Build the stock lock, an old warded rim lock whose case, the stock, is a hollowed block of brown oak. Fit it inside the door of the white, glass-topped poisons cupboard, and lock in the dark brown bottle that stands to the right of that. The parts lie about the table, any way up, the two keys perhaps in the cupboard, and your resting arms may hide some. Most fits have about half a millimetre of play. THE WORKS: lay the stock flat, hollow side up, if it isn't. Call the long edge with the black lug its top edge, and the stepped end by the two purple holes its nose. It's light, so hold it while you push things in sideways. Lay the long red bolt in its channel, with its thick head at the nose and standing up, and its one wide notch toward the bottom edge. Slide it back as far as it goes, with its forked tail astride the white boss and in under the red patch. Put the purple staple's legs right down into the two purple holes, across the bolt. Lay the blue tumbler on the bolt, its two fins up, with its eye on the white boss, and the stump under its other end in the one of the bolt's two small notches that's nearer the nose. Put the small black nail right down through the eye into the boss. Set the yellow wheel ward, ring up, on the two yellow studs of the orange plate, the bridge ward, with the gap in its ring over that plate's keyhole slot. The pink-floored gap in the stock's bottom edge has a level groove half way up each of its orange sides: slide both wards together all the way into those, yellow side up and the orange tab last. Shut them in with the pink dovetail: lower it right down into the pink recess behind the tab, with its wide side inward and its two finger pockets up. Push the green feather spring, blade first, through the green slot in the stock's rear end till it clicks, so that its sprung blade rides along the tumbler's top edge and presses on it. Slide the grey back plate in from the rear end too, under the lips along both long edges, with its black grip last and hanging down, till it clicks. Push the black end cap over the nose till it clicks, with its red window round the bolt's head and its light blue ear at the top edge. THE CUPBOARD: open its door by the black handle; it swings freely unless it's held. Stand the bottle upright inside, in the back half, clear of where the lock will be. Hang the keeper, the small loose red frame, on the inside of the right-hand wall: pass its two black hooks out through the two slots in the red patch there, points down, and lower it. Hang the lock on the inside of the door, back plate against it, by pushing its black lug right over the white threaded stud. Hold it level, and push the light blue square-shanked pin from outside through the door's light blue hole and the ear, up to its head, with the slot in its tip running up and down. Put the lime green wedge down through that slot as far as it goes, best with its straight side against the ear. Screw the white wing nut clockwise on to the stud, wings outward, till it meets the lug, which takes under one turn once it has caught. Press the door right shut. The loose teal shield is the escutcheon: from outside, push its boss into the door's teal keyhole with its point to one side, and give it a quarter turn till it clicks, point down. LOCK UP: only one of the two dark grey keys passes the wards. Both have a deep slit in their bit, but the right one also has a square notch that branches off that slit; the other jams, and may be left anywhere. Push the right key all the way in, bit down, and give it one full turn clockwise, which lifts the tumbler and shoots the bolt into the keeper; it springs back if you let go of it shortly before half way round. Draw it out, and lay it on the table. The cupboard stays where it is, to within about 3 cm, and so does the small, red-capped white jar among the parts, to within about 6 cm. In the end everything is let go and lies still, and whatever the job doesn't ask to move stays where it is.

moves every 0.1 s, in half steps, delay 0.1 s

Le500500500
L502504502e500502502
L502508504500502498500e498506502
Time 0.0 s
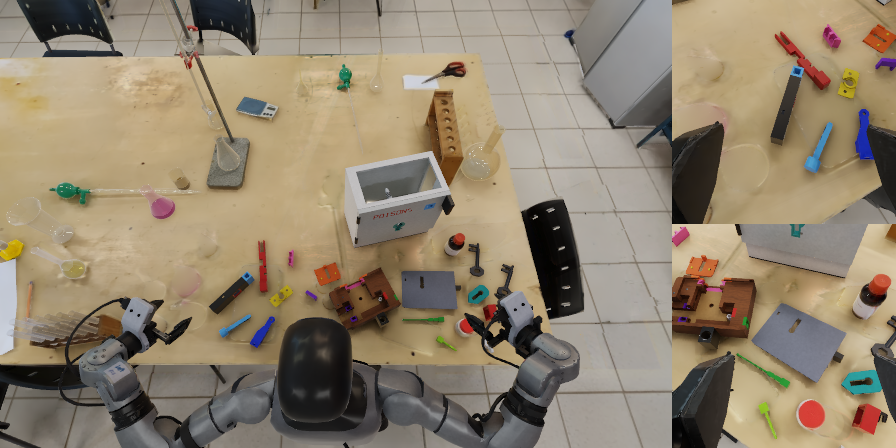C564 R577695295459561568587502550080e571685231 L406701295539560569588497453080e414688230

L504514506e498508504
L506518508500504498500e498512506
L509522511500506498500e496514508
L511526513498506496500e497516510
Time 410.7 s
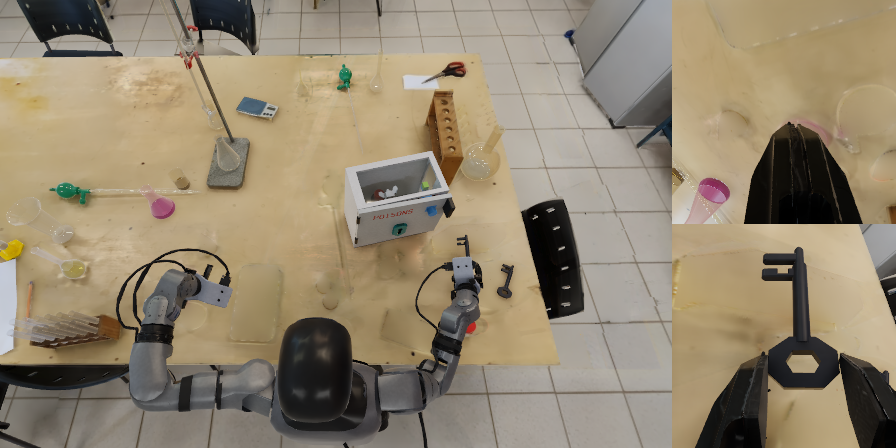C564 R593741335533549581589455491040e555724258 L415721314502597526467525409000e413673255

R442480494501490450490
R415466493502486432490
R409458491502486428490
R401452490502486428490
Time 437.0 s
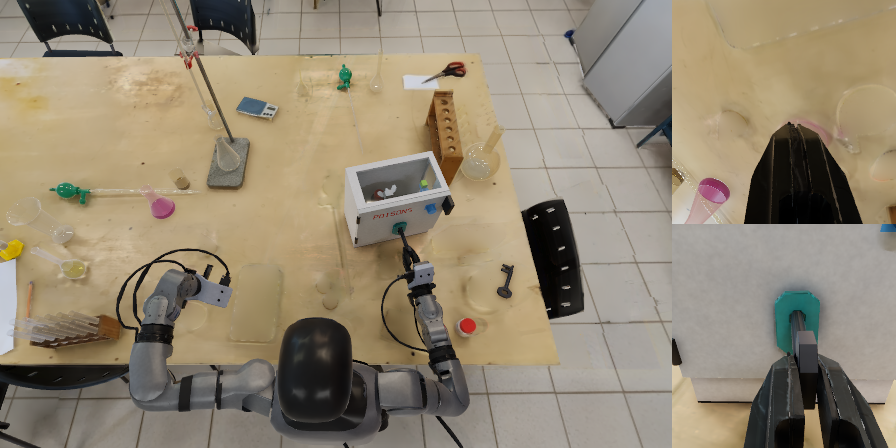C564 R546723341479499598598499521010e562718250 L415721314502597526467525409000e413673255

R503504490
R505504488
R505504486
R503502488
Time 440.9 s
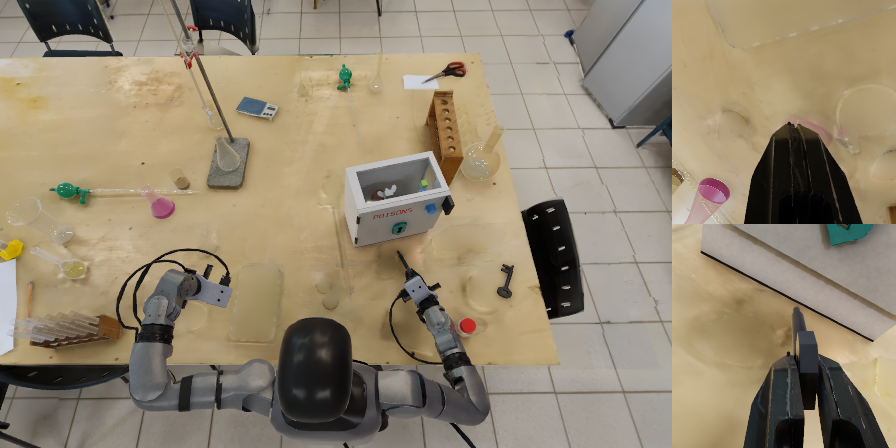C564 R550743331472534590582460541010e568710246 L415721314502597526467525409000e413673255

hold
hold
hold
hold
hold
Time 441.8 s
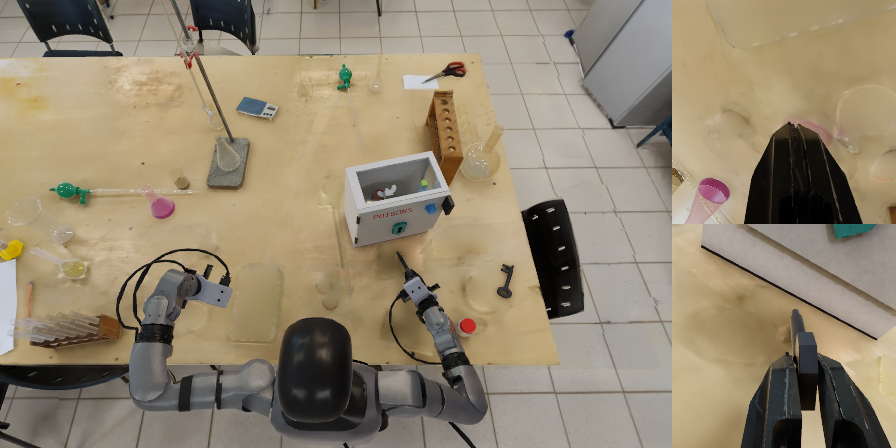C564 R549744331472534590582460541015e567711246 L415721314502597526467525409000e413673255

R500516500
R500516498
R500516498
R500510498
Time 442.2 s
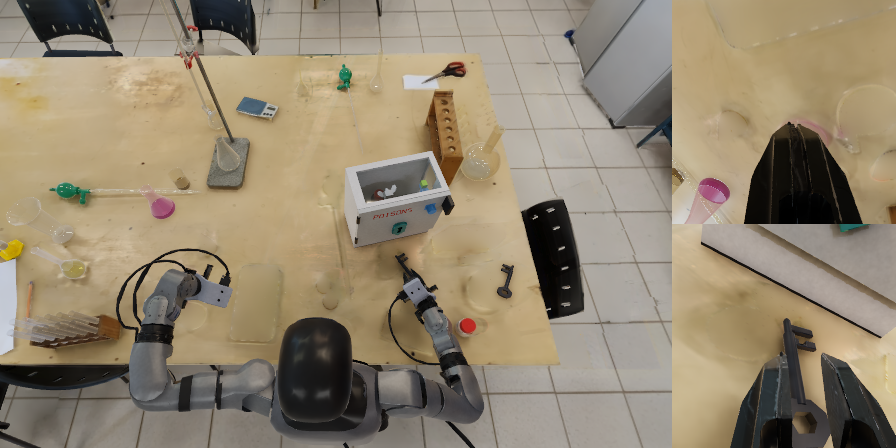C564 R549746331472532590582460540018e566712247 L415721314502597526467525409000e413673255

R500506498
hold
hold
R500502498498500500512
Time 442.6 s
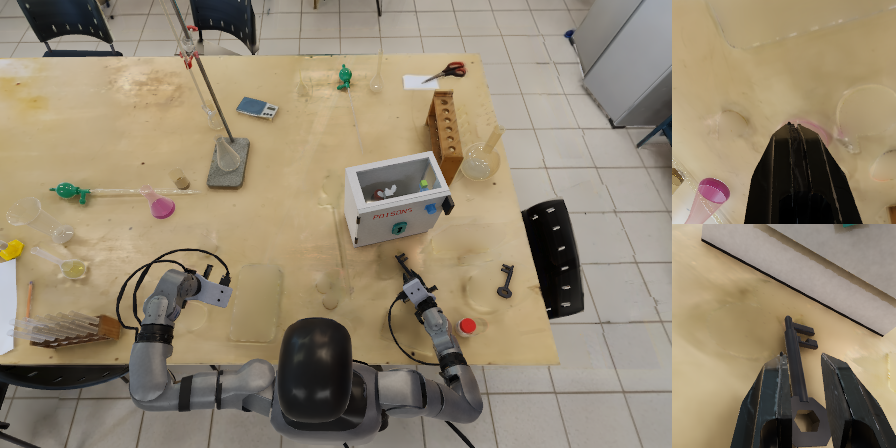C564 R549747331472532590582460540018e566713247 L415721314502597526467525409000e413673255

R500502498498500500512
R500502498498500498507
hold
hold
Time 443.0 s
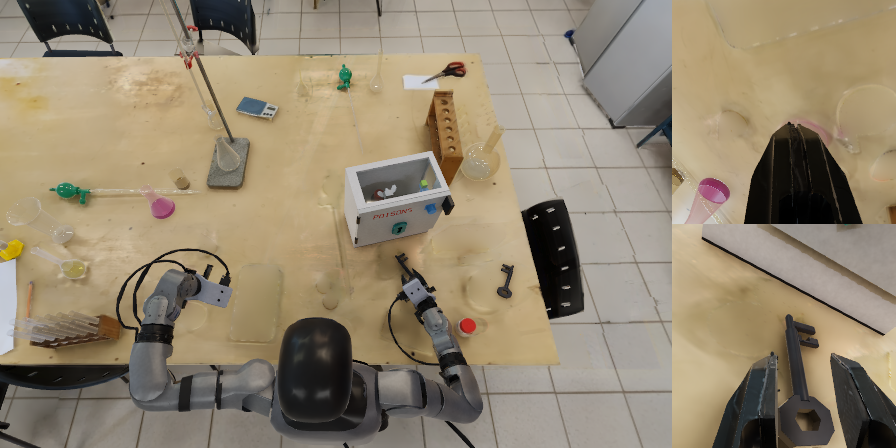C564 R549747331472533590582460540029e566713247 L415721314502597526467525409000e413673255

hold
R505494486
R510488469
R514478463
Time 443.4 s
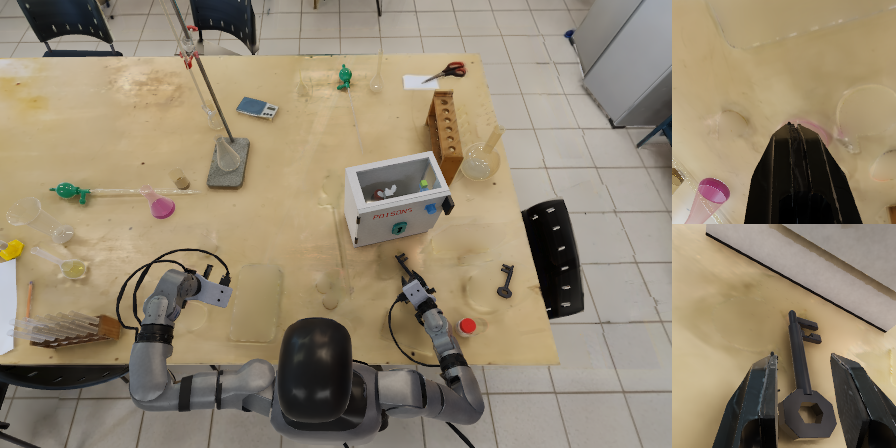C564 R550748329472535589581459541029e567712245 L415721314502597526467525409000e413673255

R512466467
R509456475506500504500
R507450480
R507446484
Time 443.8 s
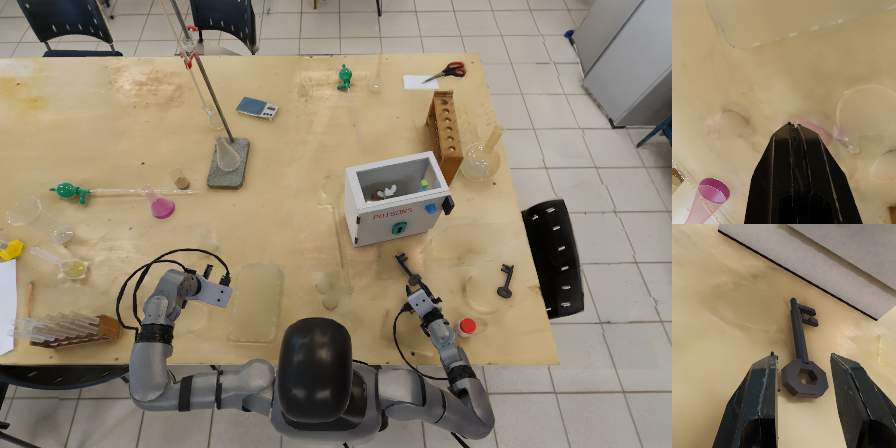C564 R552744322472535589581459542029e569706239 L415721314502597526467525409000e413673255

R507448484
R507452488
R507456490
R508466494
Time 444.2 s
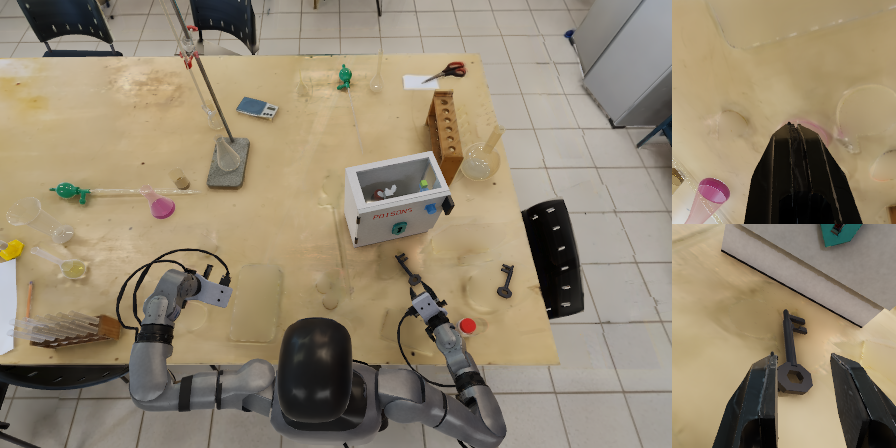C564 R552736319471534589581460542029e570700235 L415721314502597526467525409000e413673255

R508474496
R506484500
R504490502
R504494502
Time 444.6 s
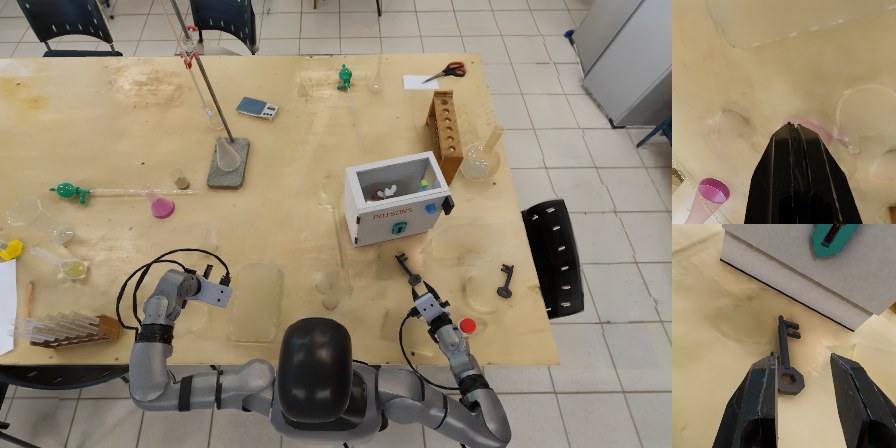C564 R553733318471534590581459542029e571697234 L415721314502597526467525409000e413673255

R504496502
R504496502
R504496502
R504496502
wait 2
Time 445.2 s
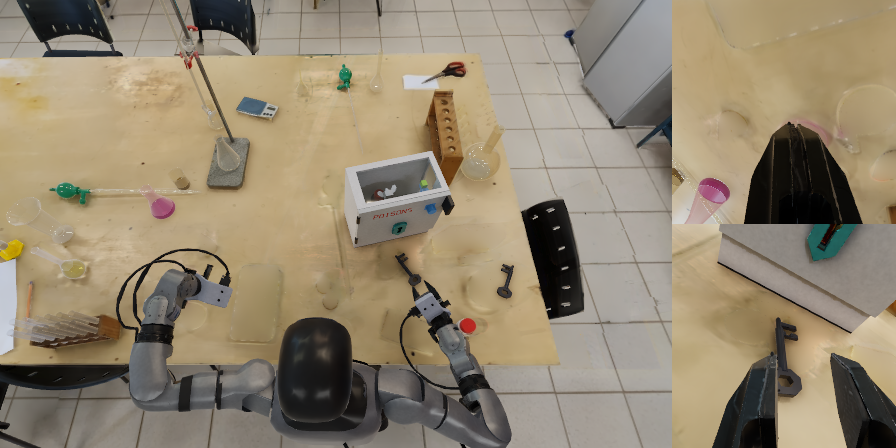C564 R553732318471533590582459541029e571697234 L415721314502597526467525409000e413673255

hold
hold
R504484500498500500530 L500500500500500500540
R506466500498500500530 L500500500500500500540
R506452500500500500518 L500500500500500500540
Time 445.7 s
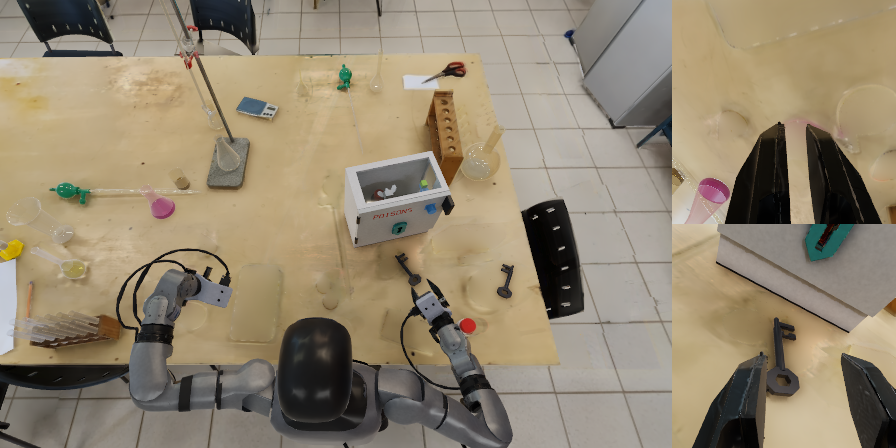C564 R554731318472534590582459541049e571695234 L415721314502597526467525409021e413673255

R504448502 L500500500502500500529
R506446504 L500500500502500500516
R506444504 L500500498500500500506
R508446502
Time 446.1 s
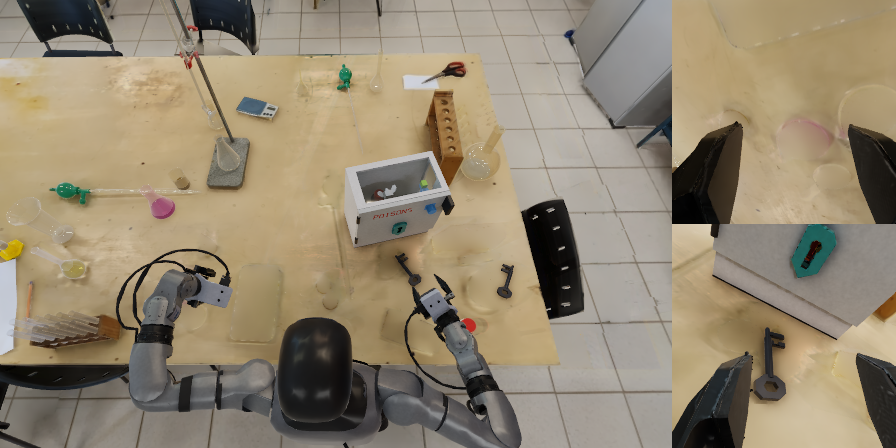C564 R555723317472534590582460541059e572689233 L415721314502596527467526409059e413673255

R508444504
R504460504
R502480504
R502494502
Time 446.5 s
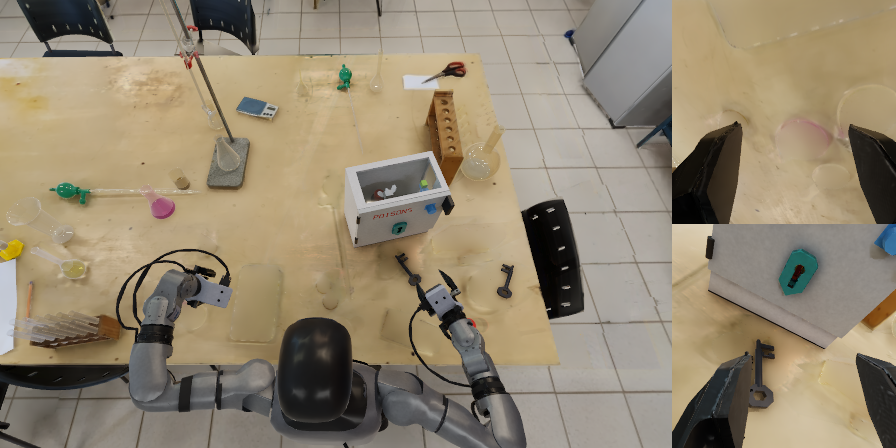C564 R555715317471533590582459541059e572685231 L415721314502596526467525409059e413673255

R504500500
R504500500
R504500500
R504500500
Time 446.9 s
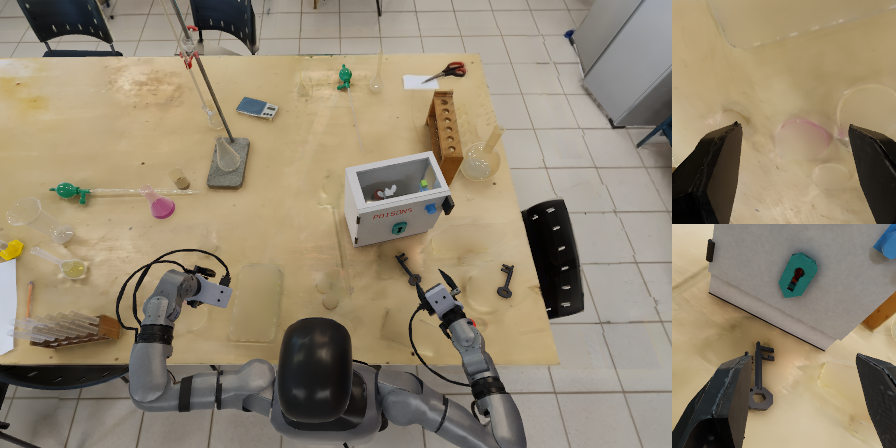C564 R555715318471533590582459541059e572685231 L415721314502597526467525409059e413673255

R504500500
R504502500
R504502500
hold
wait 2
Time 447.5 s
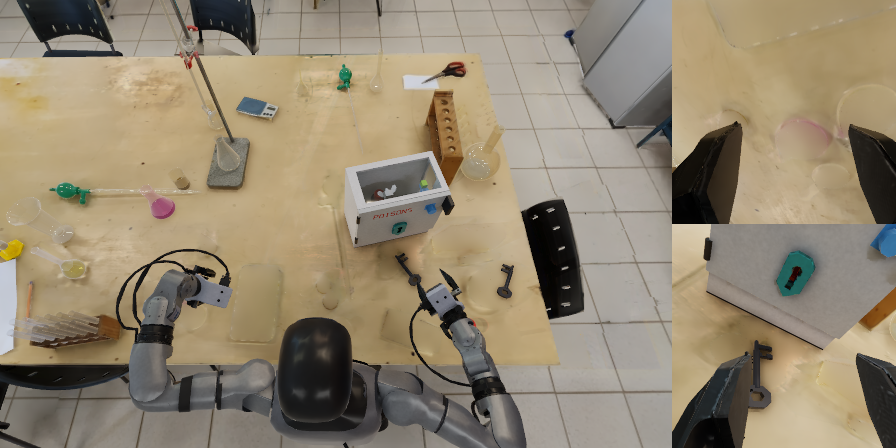C564 R556715318472533590582459541059e571685231 L415721314502597526467525409059e413673255

hold
hold
hold
hold
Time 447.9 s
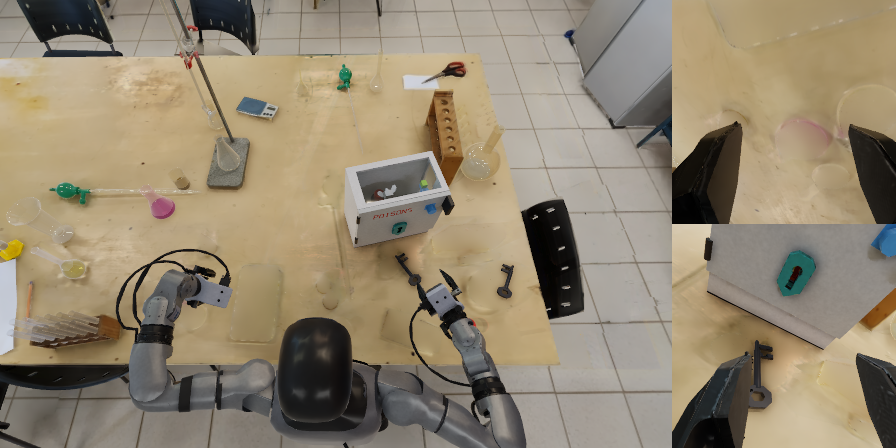C564 R556715318472533590582460541059e571685231 L415721314502597526467525409059e413673255

hold
hold
hold
hold
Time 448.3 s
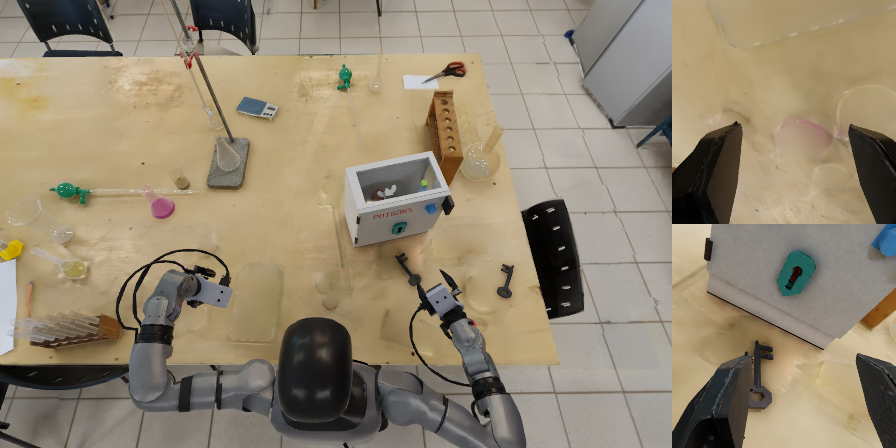C564 R556715318472533590582460541059e571685231 L415721314502597526467525409059e413673255

hold
hold
hold
hold
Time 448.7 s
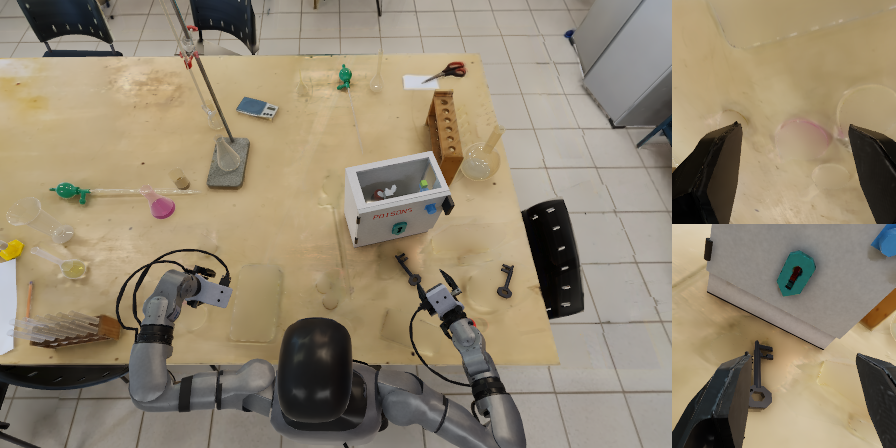C564 R556715318472533590582460541059e571685231 L415721314502597526467525409059e413673255

done
